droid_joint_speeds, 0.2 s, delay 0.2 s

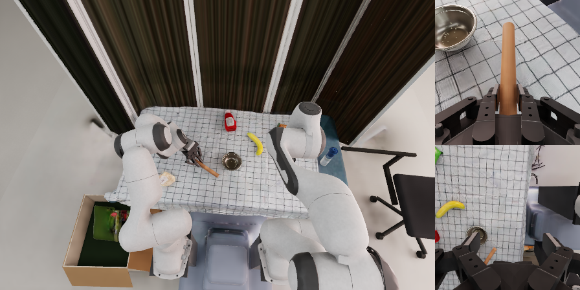R joints -1 -40 1 -153 1 112 45, 330 -248 502, -1 1 -100, -100 1 1, 85. L joints 19 57 -16 -107 -23 136 104, 492 170 65, -32 -53 -79, -84 54 -1, 23. Camera -159 13 1440, 49 3 -87, 4 -100 -1

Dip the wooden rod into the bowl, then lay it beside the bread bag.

[0.00, 0.00, 0.00, 0.00, 0.00, 0.00, 0.00, 0.00, -0.62, -0.45, 0.26, -0.25, 0.34, 0.34, -0.59, 1.00]
